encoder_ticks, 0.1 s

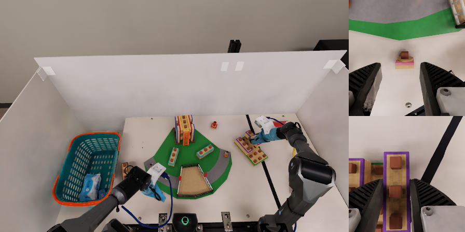R joints -23 108 -74 32 45 -69, 433 -357 63, 43 23 -88, 47 -88 0, 31. L joints -35 68 -37 0 56 3, 163 174 69, 11 -8 -99, -60 -80 0, 48. Camera -80 70 905, 63 0 -78, -2 -100 -1
1784,3276,1211,2414,2562,1263,31,1646,2827,1627,2050,2684,2077,48

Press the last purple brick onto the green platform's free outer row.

1781,3275,1230,2423,2545,1252,0,1646,2827,1627,2050,2684,2077,49
